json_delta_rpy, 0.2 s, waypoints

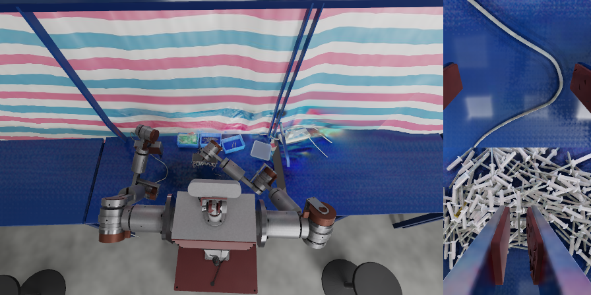R 488 103 40, 39 9 -92, -1 -100 -10, 11. L 460 422 107, -2 0 -100, -1 -100 0, 84. Camera -176 -26 1421, 48 1 -88, 4 -100 1

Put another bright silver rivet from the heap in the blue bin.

{"right": {"position": {"x": 0.2, "y": 0.1, "z": -2.6}, "rotation": {"roll": -0.1, "pitch": 0.2, "yaw": -0.2}, "grip": 0.12}, "left": {"position": {"x": 0.1, "y": 0.0, "z": 0.0}}}
